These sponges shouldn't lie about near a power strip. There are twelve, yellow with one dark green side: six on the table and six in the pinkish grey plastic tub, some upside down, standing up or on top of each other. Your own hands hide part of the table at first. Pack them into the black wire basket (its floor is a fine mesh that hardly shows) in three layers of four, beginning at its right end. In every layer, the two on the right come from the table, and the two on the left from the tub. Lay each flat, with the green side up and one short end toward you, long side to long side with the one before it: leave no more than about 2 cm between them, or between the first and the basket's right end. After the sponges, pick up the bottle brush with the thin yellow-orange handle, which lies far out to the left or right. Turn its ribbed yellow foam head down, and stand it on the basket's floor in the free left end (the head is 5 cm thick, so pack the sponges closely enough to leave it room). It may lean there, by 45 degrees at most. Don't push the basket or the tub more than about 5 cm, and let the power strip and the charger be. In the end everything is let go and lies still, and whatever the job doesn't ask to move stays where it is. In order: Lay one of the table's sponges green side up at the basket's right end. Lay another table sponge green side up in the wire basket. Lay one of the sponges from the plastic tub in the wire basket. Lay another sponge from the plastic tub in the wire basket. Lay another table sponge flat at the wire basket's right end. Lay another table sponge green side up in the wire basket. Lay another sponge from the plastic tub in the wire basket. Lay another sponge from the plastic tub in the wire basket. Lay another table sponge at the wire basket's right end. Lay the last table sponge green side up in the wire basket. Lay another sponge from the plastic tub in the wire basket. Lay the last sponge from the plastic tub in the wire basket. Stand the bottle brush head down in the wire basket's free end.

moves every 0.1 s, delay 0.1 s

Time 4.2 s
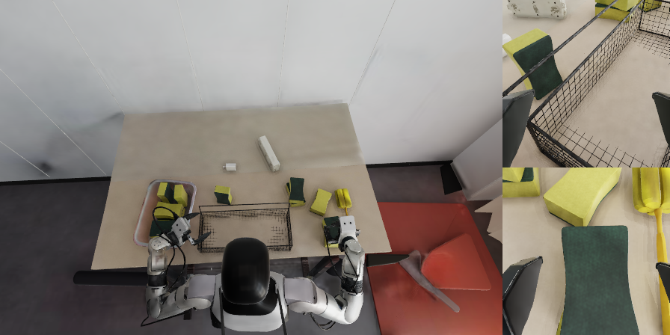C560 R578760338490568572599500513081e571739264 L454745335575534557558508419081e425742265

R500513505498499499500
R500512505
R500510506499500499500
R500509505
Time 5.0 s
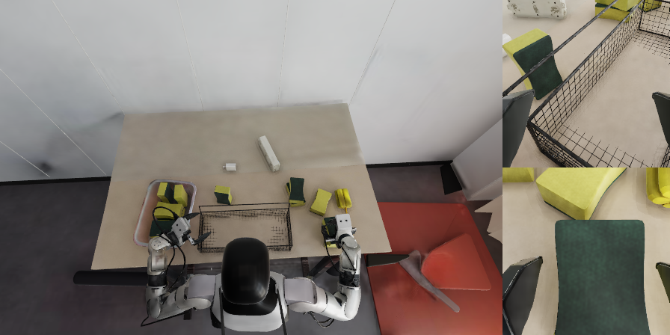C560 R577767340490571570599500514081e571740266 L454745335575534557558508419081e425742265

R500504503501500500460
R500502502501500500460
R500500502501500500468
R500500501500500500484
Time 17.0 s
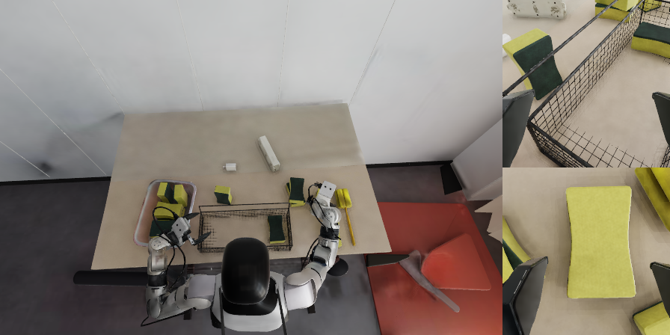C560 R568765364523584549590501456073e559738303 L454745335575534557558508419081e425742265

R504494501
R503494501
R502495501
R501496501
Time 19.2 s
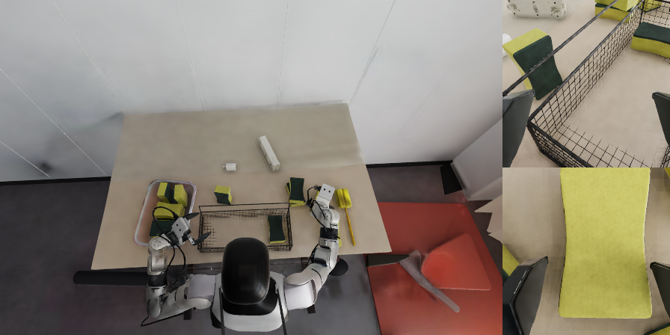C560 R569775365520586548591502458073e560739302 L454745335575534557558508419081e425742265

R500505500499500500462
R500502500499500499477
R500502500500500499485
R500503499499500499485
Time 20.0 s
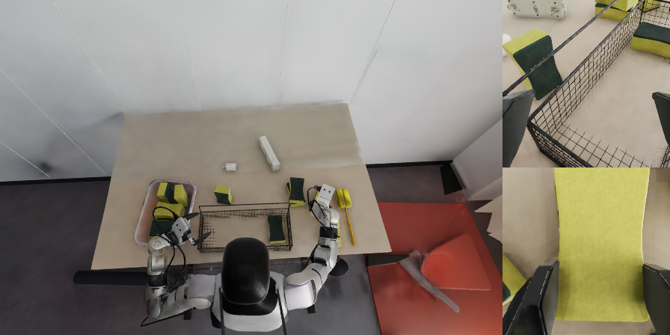C560 R569776365520586547591502458051e560739302 L454745335575534557558508419081e425742265

hold
hold
hold
R500494499500500499490 L505496505499500495500
R500486499501500499490 L510493510499501489500
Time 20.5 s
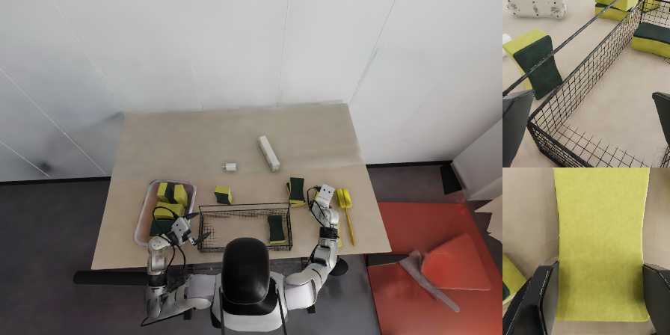C560 R569776365520586547591501458051e560739302 L454745335575533557558508419081e425742266

R499475502506499501490 L515490514498501484500
R498467505510497503490 L516490514496501483500
R498465507514495506490 L518489515495501481500
R497467507515494509490 L519488515495502480500
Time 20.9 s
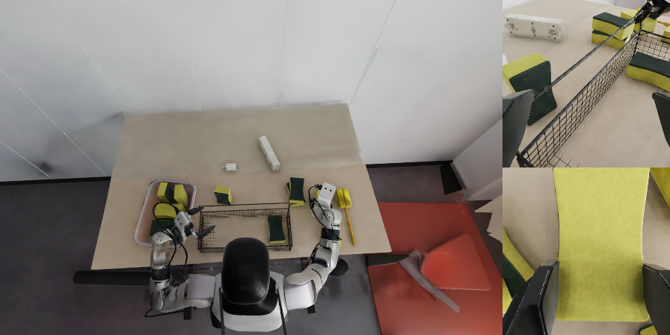C560 R569767366518582555592507460051e561739300 L460741341581518556557495418081e427745273

R493470508516493512490 L520487515494502479500
R490470508516492514490 L520485515494502479500
R487472508516491515490 L520484515493502479500
R484473507516491515490 L520484515493502479500
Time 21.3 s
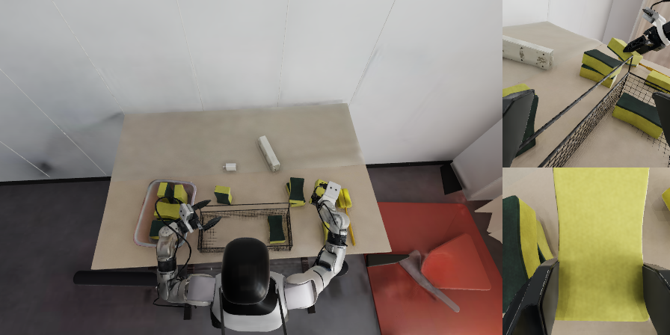C560 R566760368502574567592524470051e564738298 L465736346584502555554479418081e430748279

R480475507515491515490 L520484515493502479500
R477476506515490516490 L520483515492502479500
R473478505514489517490 L520484514492502479500
R471479504513489517490 L521485514491503479500
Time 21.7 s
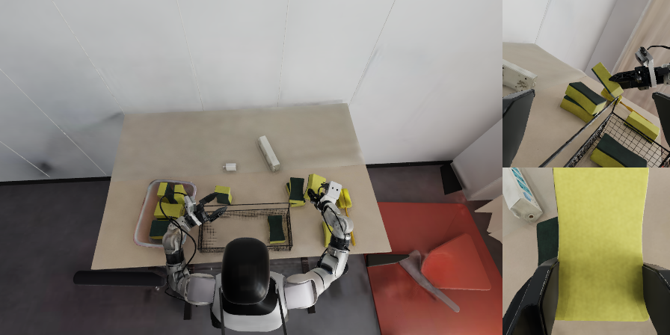C560 R557752370478558578588547489051e565739295 L472729353582483555544457421081e437752287

R468479503512488517490 L521487513491503480500
R468479502511488518490 L520488512491503481500
R466480501510487518490 L520491510490503481500
R466480500509487518490 L519493509490503481500
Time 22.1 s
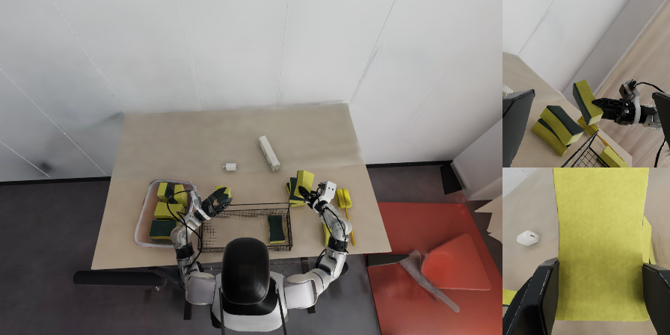C560 R546746371456542580576564509051e563742295 L478726358576470558531438428081e446755292

R465480499508487518490 L519494508491503482500
R464479498508487518490 L519494507491503483500
R462479497508487518490 L519494507492503484500
R462479496507486518490 L519493506492504484500
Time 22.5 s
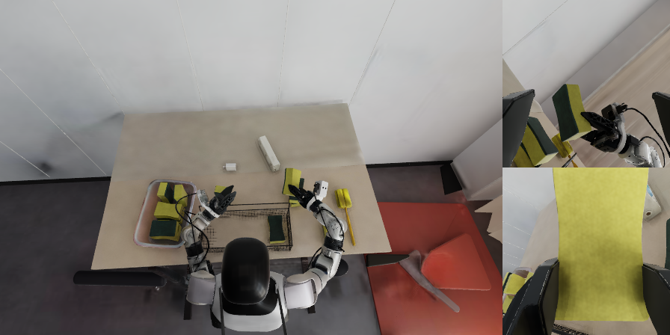C560 R535741370440526575561576523051e560743296 L483726361569463562518425436081e453757293

R462478495507486519490 L519492505493504486500
R462478495506486519490 L519490505494504486500
R462479493505486518490 L515490502498504491500
R463479492504486518490 L511492499501504496500
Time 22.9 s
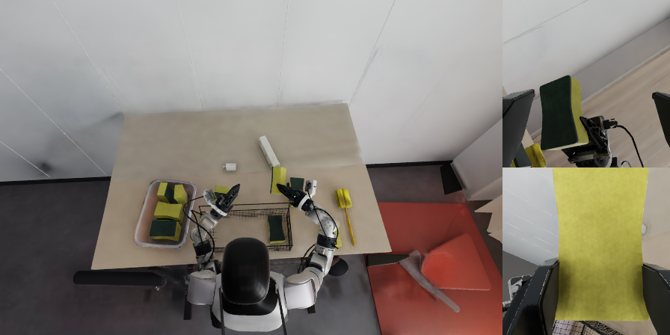C560 R521735368425506566539585537051e556746298 L487726364563459565503417444081e460757294

R463481491503486517490 L508492497502503500500
R465482490503487516490 L509492497503503500500
R477487493502491511490 L509492497503503500500
R481488493502492510490 L509491496503503500500
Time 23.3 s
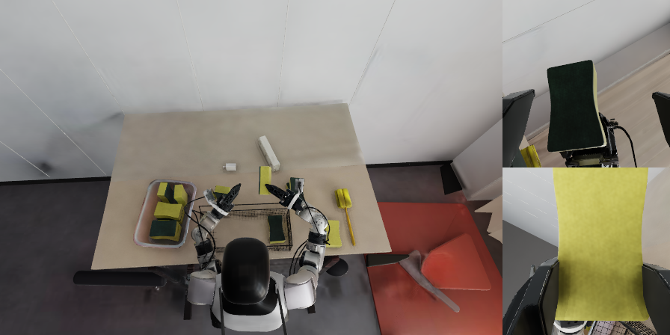C560 R509729365416487553515589544051e549748301 L487725364562457566501417445081e461757294

R481488494502492510490e485503506 L508494497502503500500
R480488493501492510490e483503506 L506496497
R486492495501495506490 L504497498
R491493496501496505490 L501498499
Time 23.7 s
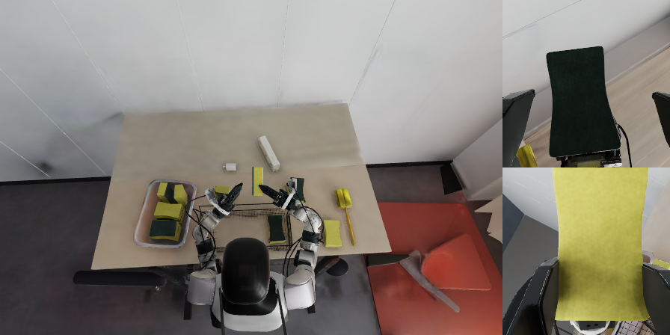C560 R503727363414479547503589545051e546749302 L489724363564457564501417444081e461757294

R490493496501496504490
R489492496501496505490
R489493496501495505490
R489492496501495505490
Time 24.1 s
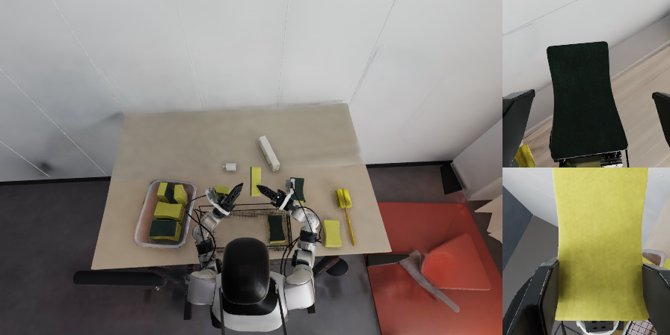C560 R501725363414475544497589546051e544749302 L489724363564456563500418443081e461757295

R489493496501496504490
R490494496501496503490
R493495497501497502490
R495495498
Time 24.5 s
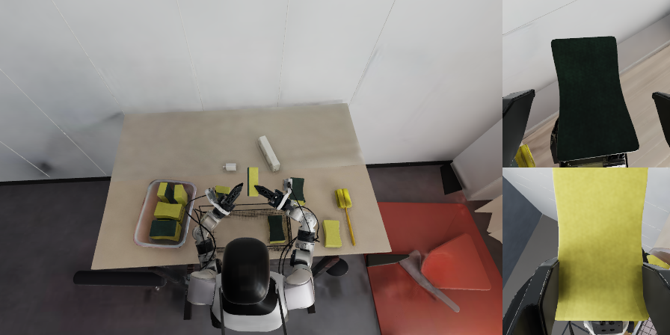C560 R499724362414471542493589546051e542749302 L489724363564456563500418443081e461757295

R495496498
R496496498
R496496498
R497496498
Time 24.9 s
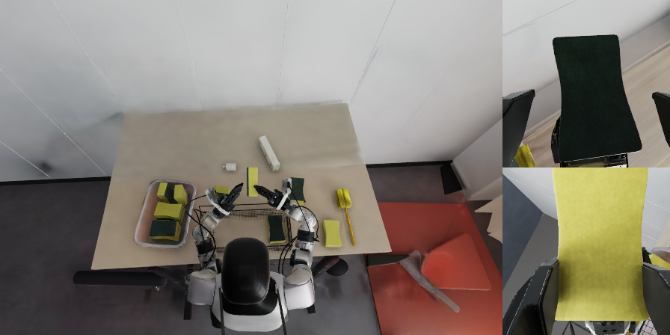C560 R498724362413471541492588546051e542749303 L489724363564456563500418443081e461757295

R498498499
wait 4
L499499502500499500500
L498497503500498499500
L505493511
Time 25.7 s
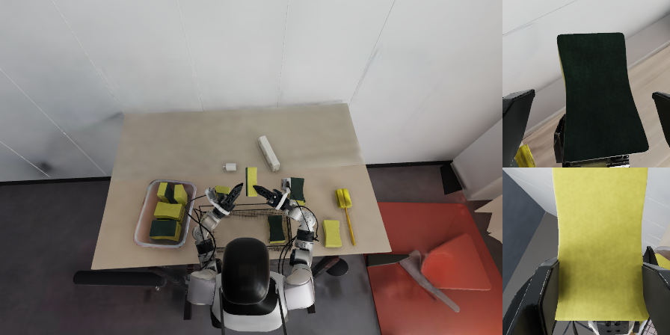C560 R498723361413470540491588546051e542749303 L489723363564456563500418443081e462756296

L511489516
L513492518498500499500
L513497515
L511498512
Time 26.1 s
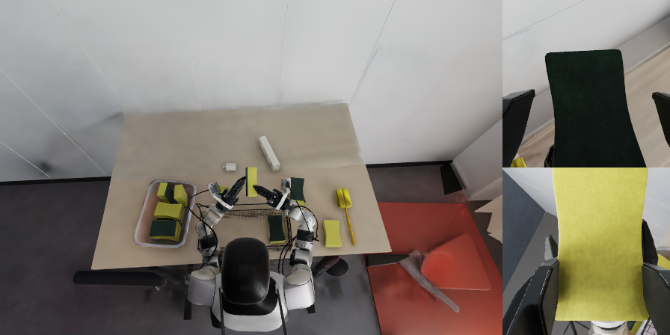C560 R498723361413470540491588546051e542749303 L492719368563455563499418442081e463755299

L511498510
L509499508
L506501506
L506501505
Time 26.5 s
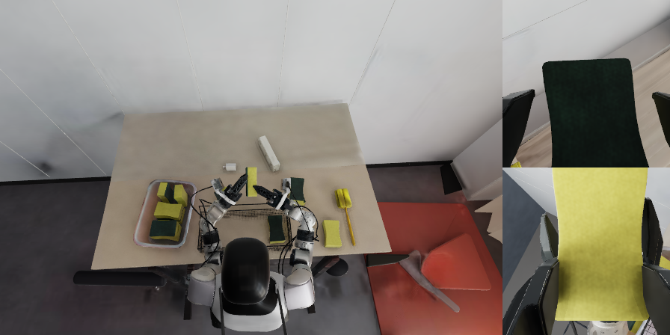C560 R498723361413470540491588546051e542749303 L494717371562455564499418443081e465753302

L507499505499501501500
L508497505
L508498505
L506501504
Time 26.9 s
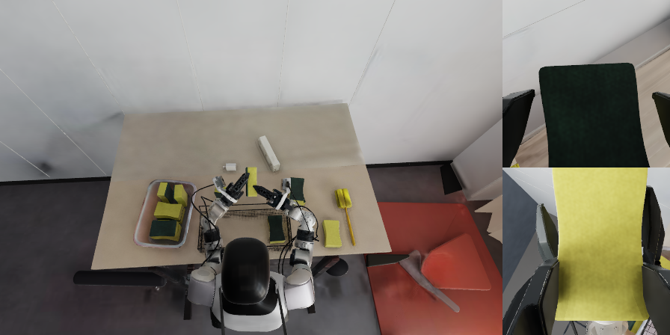C560 R498723361413470540491588546051e542749303 L496716373563456564499418443081e465752303

L505502503
L504502502500500501460
L503501501500500501460
L503500500500501500470
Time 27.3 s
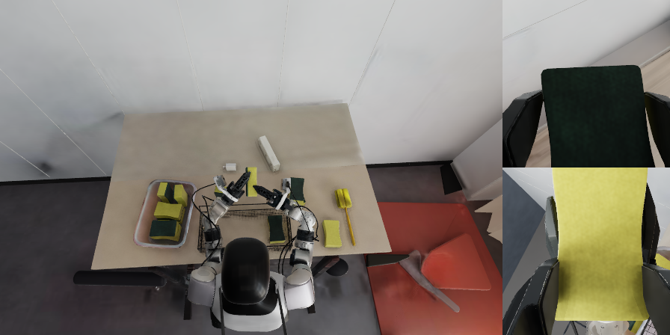C560 R498723361413470540491588546051e542749303 L497716373563456564499417444062e466751304

L503501501500501500481
L503501501500500500481
L502501500500500501481
hold
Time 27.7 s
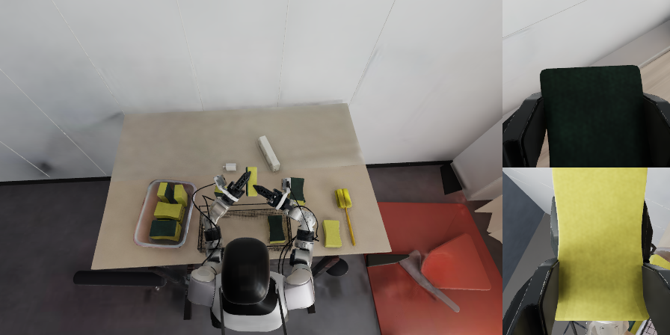C560 R498723362414471541492588546051e542749303 L497716374563456564499417444057e466751304

L502501499
L502501499
hold
hold
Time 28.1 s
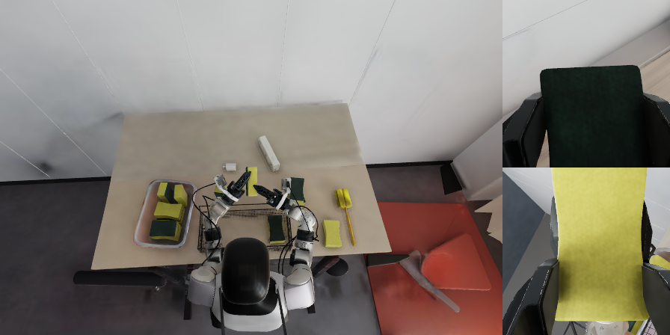C560 R498723362414470541491588546051e542749303 L497716374563456564499417444056e466751304

hold
R500500499500500500522
R500500499500500500522
R500500500500500500514 L499501501500500499482
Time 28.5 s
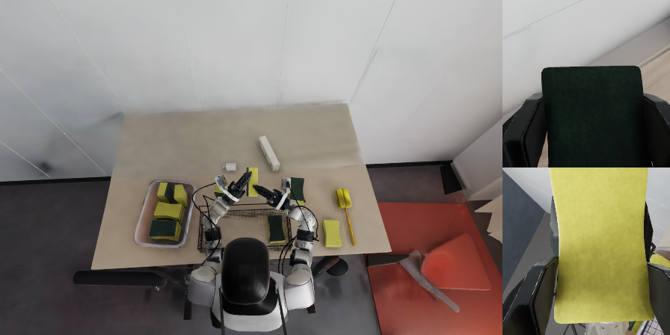C560 R498723361413470540491588546064e542749303 L498716373564457563500418443054e466751304

R501500502 L497499502500499499484
R501501502 L497500502500499499485
R501500502 L497500501500499499485
L498500501
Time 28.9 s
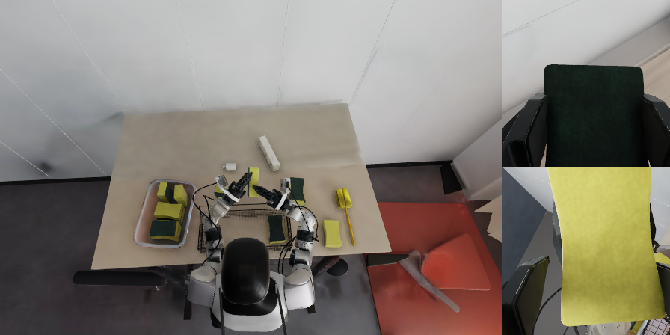C560 R497723361413470539491588546071e542749303 L498716373564456563500418443053e466751304

R507503499 L494503496500502502490
R513505496 L490506491500505505490
R524506490501500499500 L485509482503505509490
R531505487502501498500 L482510476506503512490
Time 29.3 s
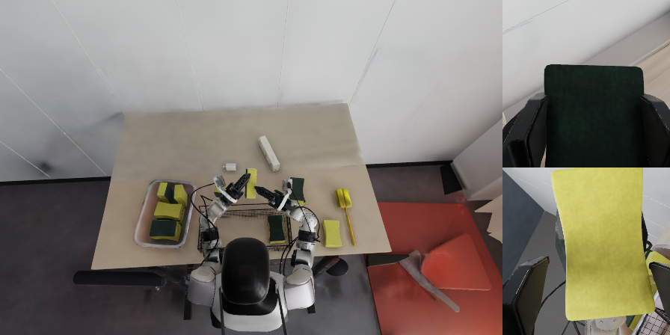C560 R501725360413471540492588546071e545749301 L495719371568460561503417444052e462752302

R536502484507504494500 L482506468510501514490
R537498482511506492500 L483504464512500516490
R533498485513508489500 L484504462513499517490
R528500488514509487500 L485505461513499519490
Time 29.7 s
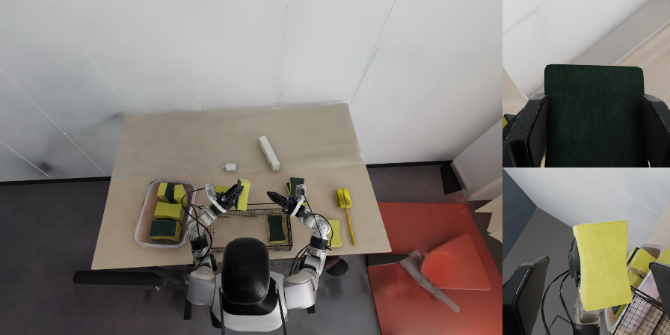C560 R512725355413474542500585553071e552750296 L489723361574467558516425436052e454755297

R524501491514509485508 L489507462511499520490
R523502493515510485508 L491509463510499521490
R522503493515509484505 L495510464508500522490
R521503494514509484500 L497510465506500523490
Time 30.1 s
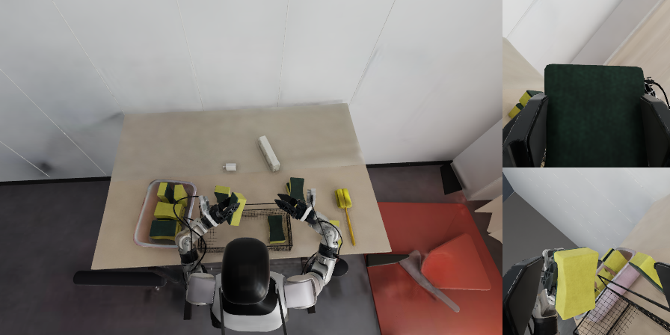C560 R521726351413482546521571567079e558749290 L485727347582481555535441428052e446756288

R522503494514509483500 L500511469504500523490
R522503494514509483500 L502512472502499523490
R523503493515509482500 L504516479499498523490
R522501493515508482500 L506518484498497522490
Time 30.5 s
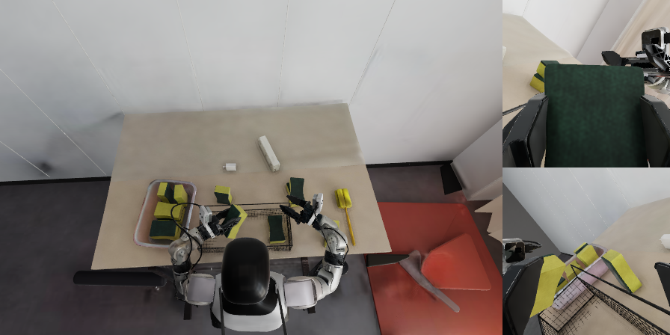C560 R526727349414490550537555575079e562748285 L486731338584500555549454426052e440755284

R523500493514508482500 L507521494496495521490
R523500493514508483500 L509523501494493520490e480483506
R524501492514508483500 L511523509494490518490e485484512
R524500492514508483500 L513523513494487515490
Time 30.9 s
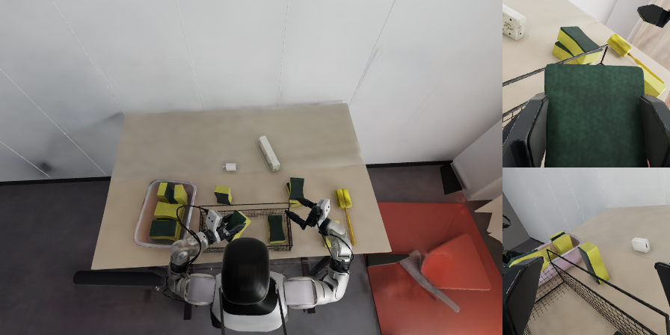C560 R533728345417498556553531579079e566746278 L489739337575528560566468432052e435751287

R524499492513507483500 L515523515494484512490
R523498491512507484500 L514526516493482511490
R522498492510507485500 L514528514492482509490
R520498493509506486500 L511528513493481509490e526509512
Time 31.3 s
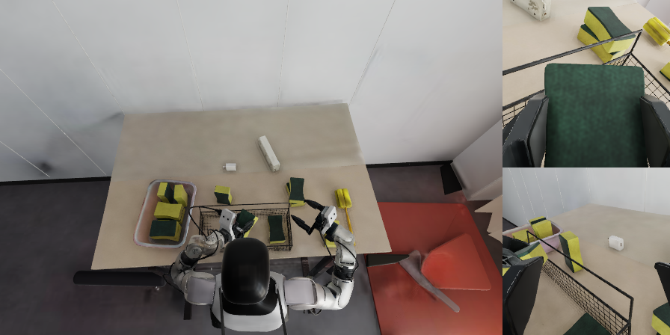C560 R538728342420503560560512579079e568745274 L495745340562539568579473445052e438750293

R515499495506505490500 L504521511495485507490
R511500498503504494500 L501518508497487505490
R508500499501503497500 L500516508498487503490
R507501500500503498500 L500515507499488502490
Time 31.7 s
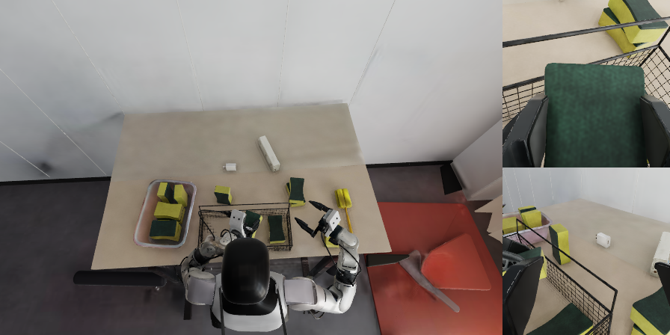C560 R541727341422506562562501578079e568744271 L499753343547548574588476459052e445753296

R507502500500503498500 L498513506499490503490
R507502500500503498500 L496511506500491503490
R507502500500503498500 L496510505500492502490
R505501500 L496510504500492501490
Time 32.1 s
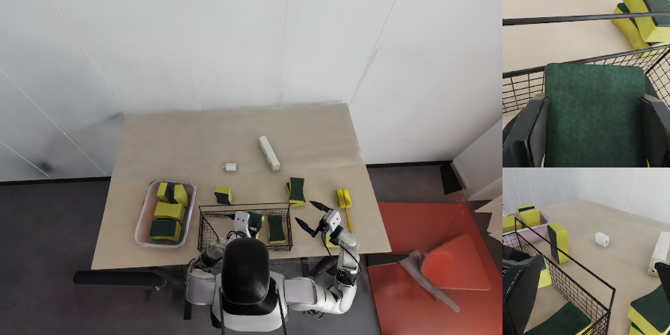C560 R542727341423507563563500577079e568744271 L500757344538550578592478468052e450755294

R503501501 L497509504500492501490
R502501501 L497508504500492501490
L496507504500494501490
L495504503500496501490
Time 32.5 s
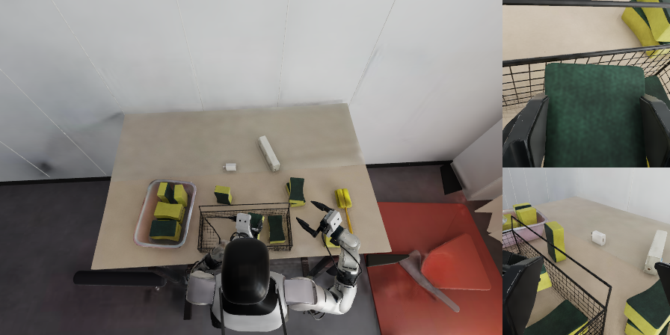C560 R543727341424507564564499577079e568744271 L501760344534550580594479474052e452757292

L496502502
L496501502
L496501502
L496501502
L497501502
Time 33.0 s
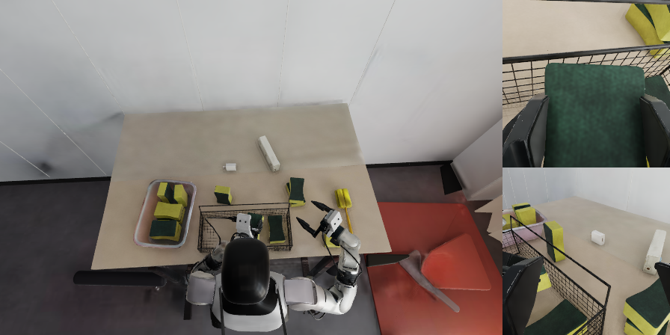C560 R543727341424507564564499576079e568744271 L500760344532550580595479475052e452757291

L498500502
hold
hold
hold
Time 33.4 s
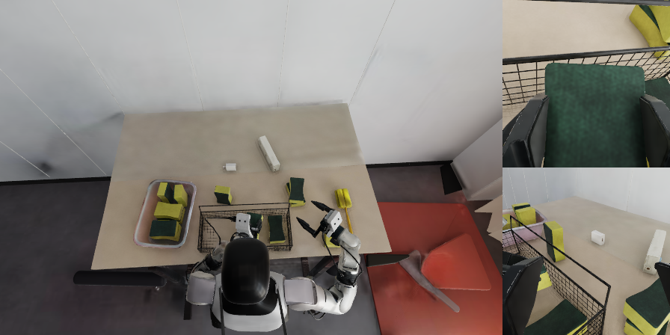C560 R543727341424507564564499576079e568744271 L500761345531550581595480476052e453757291

hold
L501505503497496499490
L503510506495492498490
L504514507492489498490
L505516507491489499490
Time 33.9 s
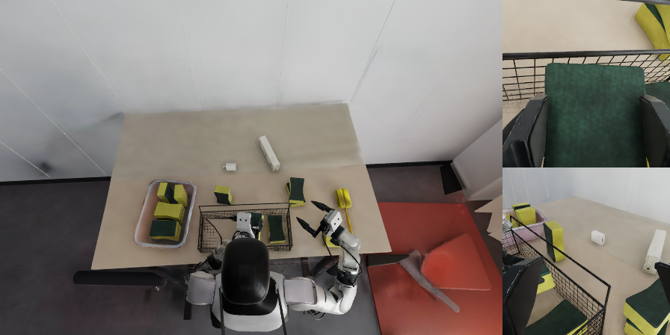C560 R543727341424507564564499576079e568744271 L500763346527553580596477483052e456758291

L507518505492490499490
L508519504493492500490e521502495
L507517502496496500490e514503492
L505515501499500501490
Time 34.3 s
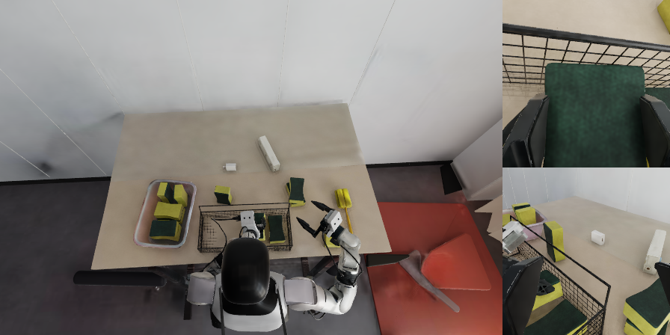C560 R543727341424507564564499576079e568744271 L503769347519561577596474497052e462758290

L503511501501500502490
L505508500
L508505499
L511501499
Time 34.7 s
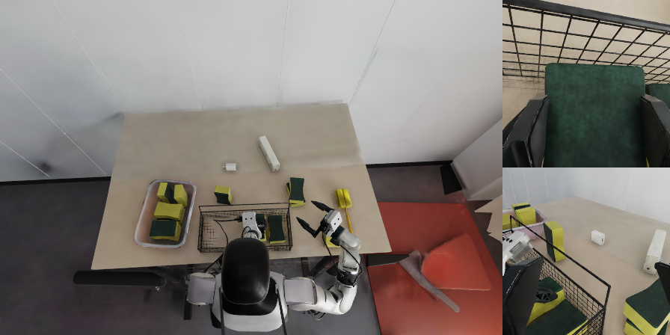C560 R543727341424507564564499576079e568744271 L503773348516562577597475499052e464759288

Re500499500 L509499499e506500500
L510498500
L512497500
Re500500500 L510498500e503499504
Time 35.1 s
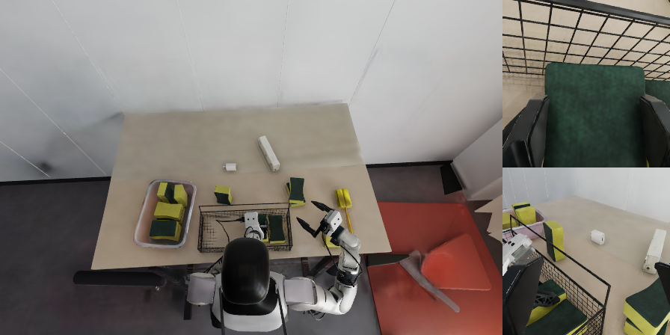C560 R543728341424508564564499576079e568744270 L505774348516562577597475499052e466759288

L510497499
Re500500500 L507498499e500499504
L508498499
L509497499
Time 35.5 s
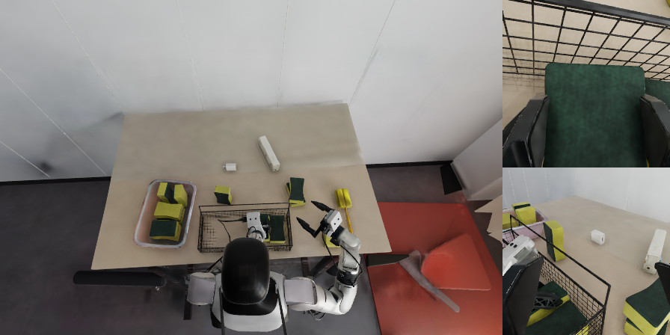C560 R543728341424508564564499577079e568744270 L507774348516562577597476500052e467759289

L504498499501501500520
L500497499501501499520
L498497499501501499513
L499497498
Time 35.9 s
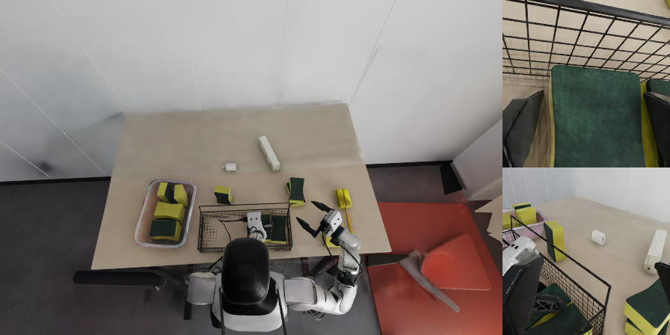C560 R543727341424507564564499577079e568744270 L507773348515561577597476500070e466759289

L501498498
L502498499
L502498499
L502499499
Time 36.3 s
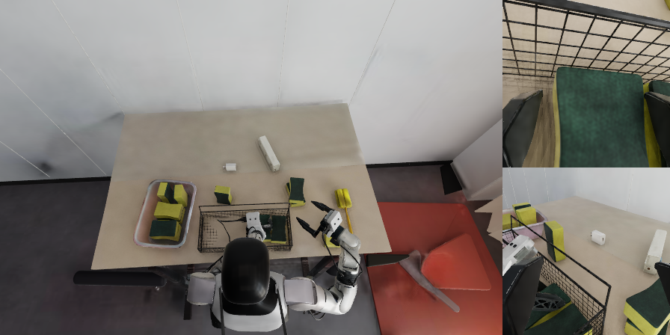C560 R543727341424507564564499577079e568744270 L507773348516562577597476500070e466759289

L502498499
L503498499
L503499499
hold
hold
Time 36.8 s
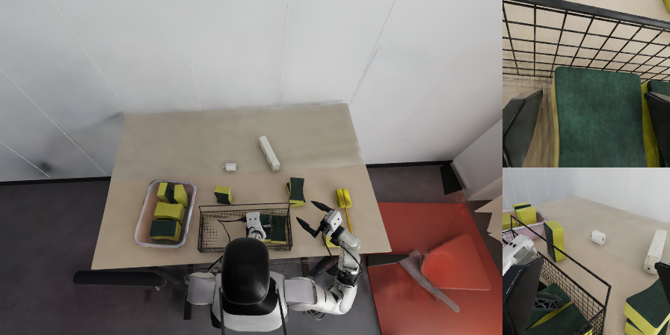C560 R543727341424507564564499577079e568744270 L507773348516561577597475499070e466759289

hold
hold
L499492499501501500505
L498486498502501500505
L493476497507501498505
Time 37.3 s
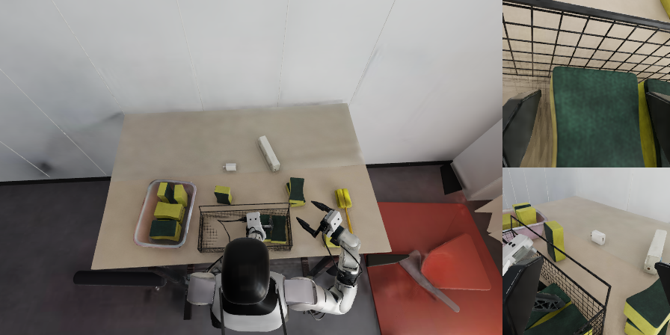C560 R543727341424507564564499577079e568744270 L507772348517561578597475498073e465759289

L486471498510501497500
L476472497513499496500
L468477496513497495500e478505478
L472483497511497495500e482505477
